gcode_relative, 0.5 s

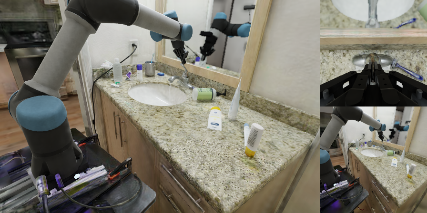R 842 93 170, 40 -12 -91, -26 -97 1, 4. Camera -109 -546 407, 67 59 -45, 66 -75 2

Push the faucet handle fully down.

G91 G1 X-40.9 Y11.0 Z-20.8 A0.0 B0.0 C0.0 S3.6
